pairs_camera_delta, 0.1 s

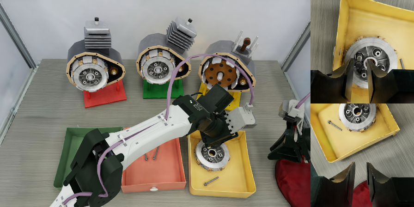R 332 132 616, -71 18 68, 47 -60 64, 18. L 200 121 709, 63 40 67, 13 79 -60, 23. Camera 709, 0 -60 -80

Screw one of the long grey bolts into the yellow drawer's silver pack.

R: rotation rx=-0.1 ry=+0.0 rz=+0.0 grip=+1 | L: position x=-3 y=-16 z=-18 rotation rx=+0.7 ry=+0.8 rz=-0.6 grip=+1
